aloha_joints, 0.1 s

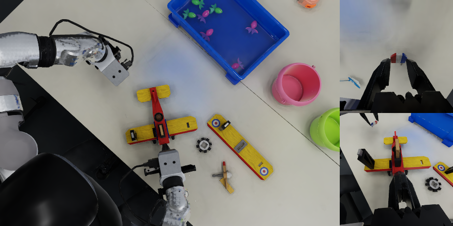R joints 5 -36 17 -45 14 46 23, 197 -53 78, 48 66 -58, 80 -60 -2, 0. L joints -81 76 -100 -5 -18 19 -40, 279 216 56, 15 -9 -99, -98 15 -16, 32. Camera 192 -68 905, 10 8 -99, 65 -76 0
[-1.419, 1.320, -1.752, -0.094, -0.310, 0.335, -0.691, 0.38, 0.083, -0.627, 0.296, -0.793, 0.253, 0.799, 0.400, 0.00]

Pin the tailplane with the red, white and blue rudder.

[-1.390, 1.338, -1.672, -0.051, -0.473, 0.230, -0.668, 0.00, 0.083, -0.627, 0.296, -0.793, 0.253, 0.799, 0.400, 0.00]
